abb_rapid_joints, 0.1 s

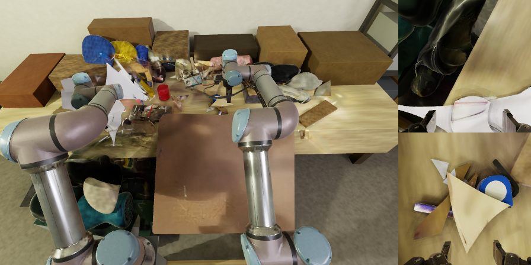R joints 93 -33 42 -102 -95 102, 852 -150 76, 6 -10 -99, 99 -15 8, 59. L joints 103 -48 71 -110 -89 77, 678 602 52, -6 -1 -100, 89 46 -6, 88. Camera -108 36 922, 63 1 -78, -1 -100 -2
T_ROB_R: MoveAbsJ [93.2,-32.8,41.5,-102.2,-95.5,102.4], vmax, fine, tool0;
T_ROB_R: g_MoveTo 59.5;
T_ROB_L: MoveAbsJ [103.0,-47.9,71.2,-109.9,-89.0,76.6], vmax, fine, tool0;
T_ROB_L: g_MoveTo 87.6;

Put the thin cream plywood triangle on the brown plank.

T_ROB_R: MoveAbsJ [90.9,-37.5,54.5,-116.2,-89.0,109.8], vmax, fine, tool0;
T_ROB_R: g_MoveTo 59.2;
